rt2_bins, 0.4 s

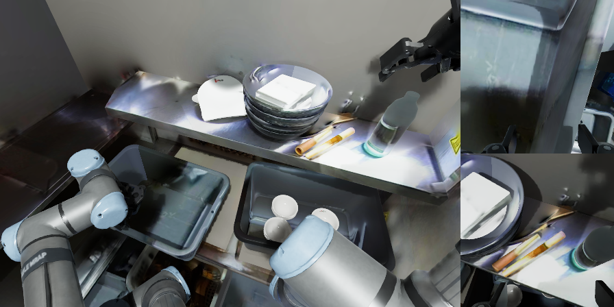R 374 -356 733, 50 0 -87, 2 -100 1, 87. L 299 340 241, 8 -3 -100, -99 13 -8, 63. Camera -91 1 974, 69 0 -72, 2 -100 2

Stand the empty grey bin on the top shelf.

0 128 128 128 128 128 128 2 121 138 127 129 123 106 69
